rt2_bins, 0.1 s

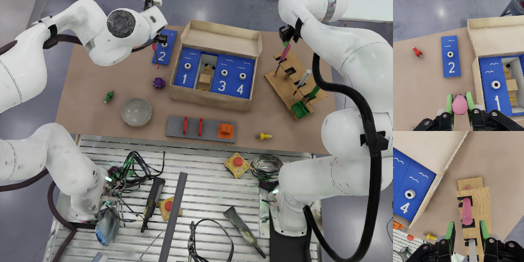R 496 -328 260, 0 0 -100, 50 -87 0, 41. L 444 171 280, 53 -5 -84, -10 -99 0, 19. Camera -248 -25 1162, 37 1 -93, 8 -100 1

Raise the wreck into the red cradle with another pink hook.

0 129 128 124 128 128 129 131 128 128 128 128 128 128 254
